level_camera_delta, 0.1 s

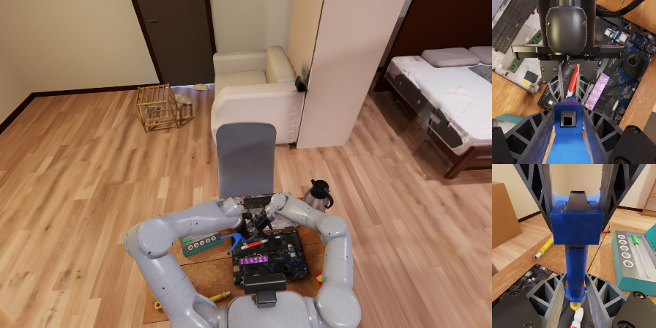R -44 1087 469, -75 44 -50, -56 0 83, 18. L -47 1020 467, 22 97 14, 56 -1 -83, 28. Camera 1251, -3 75 66, 100 3 0

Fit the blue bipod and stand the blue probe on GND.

R500500500500500500482 L498508499500500501472
